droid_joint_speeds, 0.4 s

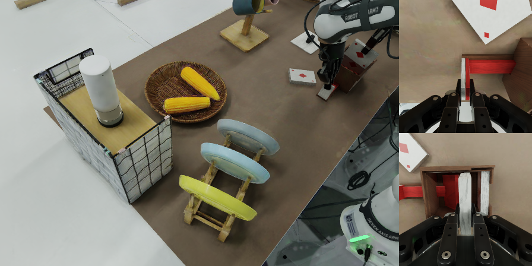R joints 14 -19 29 -143 7 131 41, 339 -66 138, 13 1 -99, -4 -100 -1, 18. L joints -32 4 -1 -126 -14 110 -23, 359 109 64, -39 0 -92, -2 -100 1, 14. Camera 246 960 732, 35 -45 -82, -72 -69 7

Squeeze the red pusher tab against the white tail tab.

[0.00, 0.06, 0.00, -0.02, 0.03, 0.03, 0.04, 1.00, 0.00, 0.00, 0.00, 0.00, 0.00, 0.00, 0.00, 1.00]
